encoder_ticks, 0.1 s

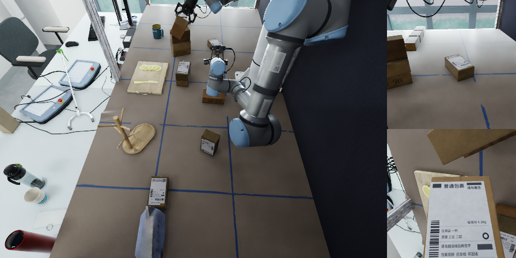R joints 50 -77 115 -50 112 162, 531 -230 310, 45 51 -73, -88 14 -45, 79. L joints -24 -113 -98 -167 -113 -6, 297 14 206, -2 -86 -50, -100 1 1, 87. Camera 408 1111 1003, 1 -57 -82, -100 -3 1
2620,1176,3359,1478,3324,3893,79,1778,761,932,151,767,1981,87

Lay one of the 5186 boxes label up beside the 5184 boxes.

2727,1198,3446,1264,3321,3793,39,1778,761,932,151,767,1981,88
